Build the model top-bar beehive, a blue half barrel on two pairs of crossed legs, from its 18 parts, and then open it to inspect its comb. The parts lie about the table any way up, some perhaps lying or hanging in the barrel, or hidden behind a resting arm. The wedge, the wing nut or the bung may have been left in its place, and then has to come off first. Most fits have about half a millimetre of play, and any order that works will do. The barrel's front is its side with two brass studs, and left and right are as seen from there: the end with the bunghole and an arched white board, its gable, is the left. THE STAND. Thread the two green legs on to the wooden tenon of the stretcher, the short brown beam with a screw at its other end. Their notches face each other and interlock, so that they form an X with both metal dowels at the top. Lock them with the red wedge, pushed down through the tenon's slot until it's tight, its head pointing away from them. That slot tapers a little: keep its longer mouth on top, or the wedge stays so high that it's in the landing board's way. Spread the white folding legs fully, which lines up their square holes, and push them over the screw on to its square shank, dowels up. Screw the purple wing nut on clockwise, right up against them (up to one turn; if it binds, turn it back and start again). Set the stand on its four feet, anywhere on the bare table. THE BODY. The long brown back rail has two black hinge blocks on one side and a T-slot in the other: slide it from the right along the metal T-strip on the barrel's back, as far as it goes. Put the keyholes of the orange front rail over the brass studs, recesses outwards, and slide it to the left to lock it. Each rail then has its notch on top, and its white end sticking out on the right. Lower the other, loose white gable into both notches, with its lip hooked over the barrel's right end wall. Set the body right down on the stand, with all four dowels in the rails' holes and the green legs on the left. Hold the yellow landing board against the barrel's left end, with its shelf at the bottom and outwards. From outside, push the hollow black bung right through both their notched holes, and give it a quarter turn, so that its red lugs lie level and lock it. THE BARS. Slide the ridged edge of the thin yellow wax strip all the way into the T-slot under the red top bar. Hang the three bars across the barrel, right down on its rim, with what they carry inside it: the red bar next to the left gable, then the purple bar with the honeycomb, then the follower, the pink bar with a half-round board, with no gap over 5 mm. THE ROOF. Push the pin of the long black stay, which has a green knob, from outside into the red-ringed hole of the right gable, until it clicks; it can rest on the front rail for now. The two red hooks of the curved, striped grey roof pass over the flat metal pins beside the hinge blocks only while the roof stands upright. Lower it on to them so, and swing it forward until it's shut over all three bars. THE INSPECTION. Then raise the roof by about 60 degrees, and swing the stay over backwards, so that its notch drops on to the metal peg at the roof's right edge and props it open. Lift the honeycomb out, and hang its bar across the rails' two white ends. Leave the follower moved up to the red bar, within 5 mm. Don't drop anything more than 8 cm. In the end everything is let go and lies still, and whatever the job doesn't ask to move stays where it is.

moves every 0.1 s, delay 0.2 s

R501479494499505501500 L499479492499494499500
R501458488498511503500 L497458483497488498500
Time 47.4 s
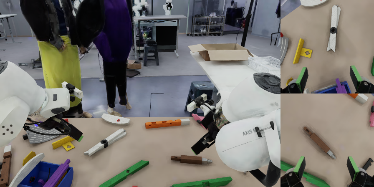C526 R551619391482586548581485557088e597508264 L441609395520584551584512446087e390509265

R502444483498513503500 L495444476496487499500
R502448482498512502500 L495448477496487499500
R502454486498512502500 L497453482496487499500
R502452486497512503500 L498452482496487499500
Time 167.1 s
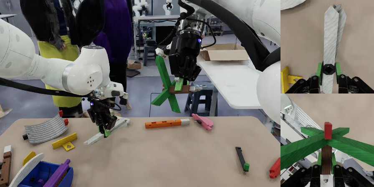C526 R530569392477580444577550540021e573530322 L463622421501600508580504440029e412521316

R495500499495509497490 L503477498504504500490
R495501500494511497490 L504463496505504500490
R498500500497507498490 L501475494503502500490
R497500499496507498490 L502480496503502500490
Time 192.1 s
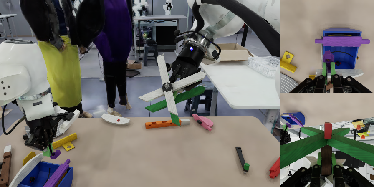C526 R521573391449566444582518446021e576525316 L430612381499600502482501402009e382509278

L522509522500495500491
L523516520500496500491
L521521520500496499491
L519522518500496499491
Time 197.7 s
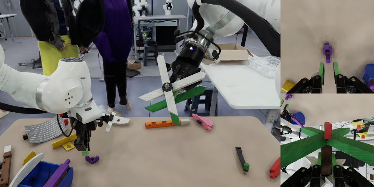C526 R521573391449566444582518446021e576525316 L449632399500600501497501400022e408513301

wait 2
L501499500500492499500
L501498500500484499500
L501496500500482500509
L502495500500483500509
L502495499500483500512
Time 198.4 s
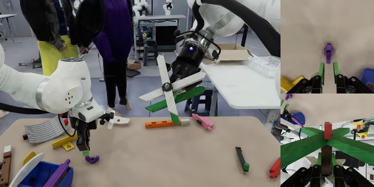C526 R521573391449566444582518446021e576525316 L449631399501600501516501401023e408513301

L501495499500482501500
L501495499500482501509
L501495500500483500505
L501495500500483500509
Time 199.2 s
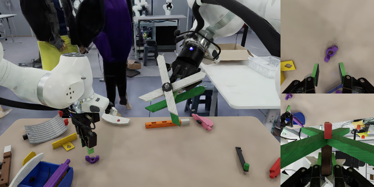C526 R521573391449566444582518446021e576525316 L451628399500600501565501424046e408513300

L503496499500482500506
L501496500499482500511
L502497500499483500506
L502499500500483500509
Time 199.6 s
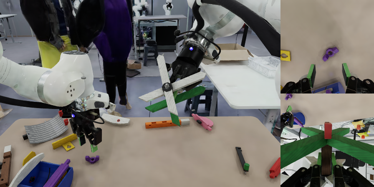C526 R521573391449566444582518446021e576525316 L452627399499600501583501444058e408513300

L503501500500482501505
L502503500500482501500
L501503500500483500500
L501503500500483500500
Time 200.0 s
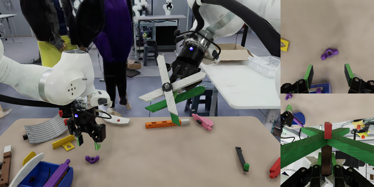C526 R521573391449566444582518446021e576525316 L453627399499600500595501469068e408513300

L501504500500482500500
L502506500500487500500
L501507500500493500500
L500508500500495500500
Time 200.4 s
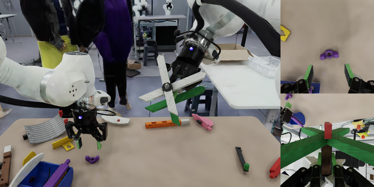C526 R521573391449566444582518446021e576525316 L453628399498600500600502492068e409513301

L500508500500494500500
L501507500500495499500
L501503500
hold
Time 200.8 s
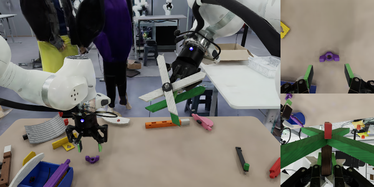C526 R521573391449566444582518446021e576525316 L454631399498600500600502500068e410514302

hold
hold
L501507500
L501513499
L501513500
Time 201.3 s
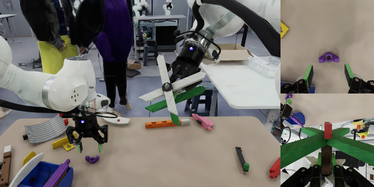C526 R521573391449566444582518446021e576525316 L454632399499600500600501500068e411514302

L501510500
L501507500
L500509500
L501506501
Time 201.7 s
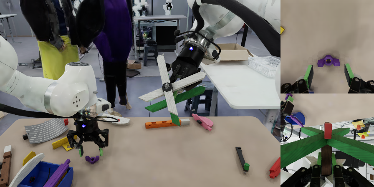C526 R521573391449566444582518446021e576525316 L454636398499600500600501500068e412515304

L500505500
L500506500
L500509500
L501508501
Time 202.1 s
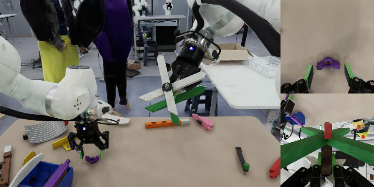C526 R521573391449566444582518446021e576525316 L454639398499600500600501500068e414515304

L501504500
hold
L500500500500500500460
L500500500500500500460
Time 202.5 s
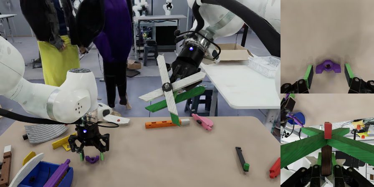C526 R521573391449566444582518446021e576525316 L454641398499600500600501500068e414516305

L500500500500500500460
L500500500500500500460
L500500500500500500460
L499500500500500500460
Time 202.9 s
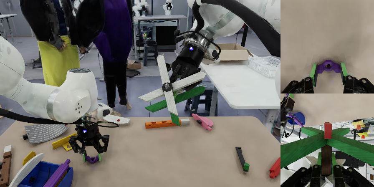C526 R521573391449566444582518446021e576525316 L454641398499600500600501500050e414516305

L499500500500500500460
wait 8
R502503496499499495490 L502485499501501500490
R504507492498499489490 L504471498502501499490
R503506493499499491490 L503475497
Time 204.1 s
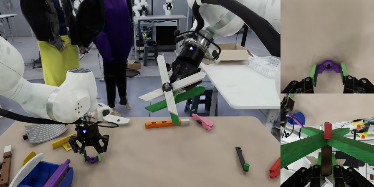C526 R522573391450566444583516446021e576525316 L454640399499600501600501499050e413515304

R502505496500499494490 L506480494503502499490
R505505496499499493490 L513480493506504499490
R504506493499498491490 L518468490508505497490
R501505495500499494490 L508477492504503498490
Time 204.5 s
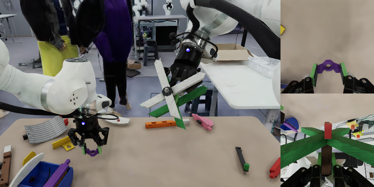C526 R523575388460571442585505447021e574525315 L458629397501600506600499496050e408512299

R503505496500499495490 L508483494504502498490
R506505495499499493490 L515479493506503499490
R504505492499498491490 L519468488508504497490
R500504496500499494490 L508479490505503498490
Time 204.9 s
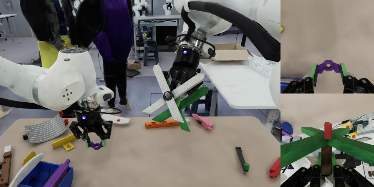C526 R524577386466573441585497448021e573525315 L462620394505599513600497491050e402510293

R501503499 L508484493505503498490
R502501501 L516480493506503498490
L521470487507504497490
L510480490505502499490
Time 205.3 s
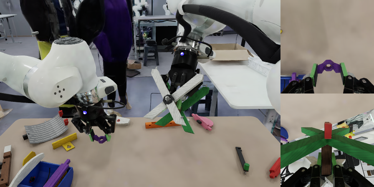C526 R525578385472575440585491449021e572525315 L469608390510597523598494484050e395508287

L509484492505502499490
L516480492506504498490
L520471487507504497490
L510482490504502498490
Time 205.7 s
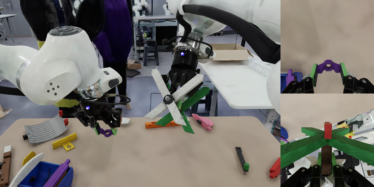C526 R525578385472575440586491449021e572525315 L476599386514594531597492478050e390508282

L511484492505502499490
L517480492506504498490
L522472487508504497490
L512482492504502498490
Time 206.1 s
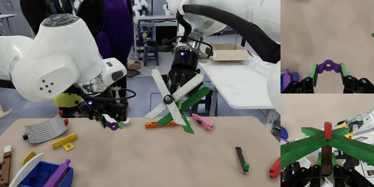C526 R525578385472575440586491449021e572525315 L482589382519590538596492472050e386508278

L513485493505502498490
L518481492506504498490
L523473487507505497490
L513482492504502498490
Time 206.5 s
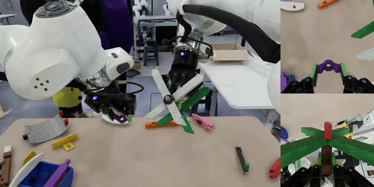C526 R525578385472575440586491449021e572525315 L489581378525586545593491466050e384508275

L514484494505502498490
L520481493506504498490
L525475490507504497490
L515484494505502498490
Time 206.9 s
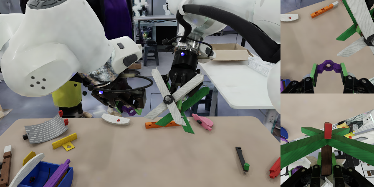C526 R525578385472575440586491449021e572525315 L497572374530581550591491460050e383508272

L517486496505502498490
L520485497506503498490
L522483496506503498490
L517489498504502499490
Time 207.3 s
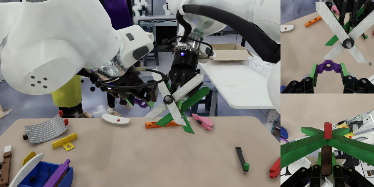C526 R525578385472575440586491449021e572525315 L504564371535575556589492454050e384508271

L512492500503502499490
L511496503
L510500505501500499490
L510502506501500499490
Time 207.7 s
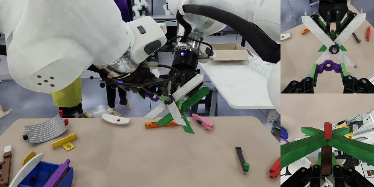C526 R525578385472575440586491449021e572525315 L510561370538572558587493451050e386508272

L509501504502501499490
L508500503
L507500504
L508501505501500499490
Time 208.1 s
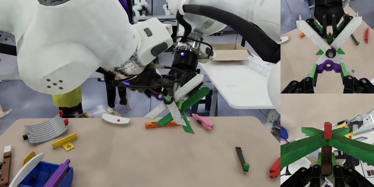C526 R525578385472575440586491449021e572525315 L513561371540570559586494450050e389508273

L506501504
L503501502
hold
hold
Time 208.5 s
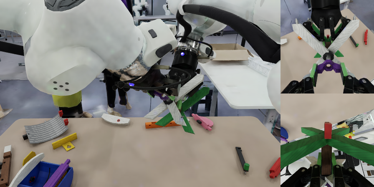C526 R525578385472575440586491449021e572525315 L515562372540569560586494449050e391508274

hold
L502502504
L504505506499500500490
L505505505
L504503504
L503503503
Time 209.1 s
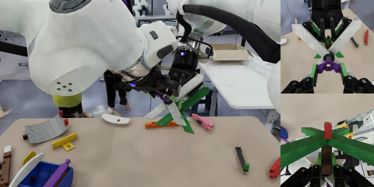C526 R525578385472575440586491449021e572525315 L516563374540570559586493450050e392508275

L503504504
L504505505
L503504505
L503504504
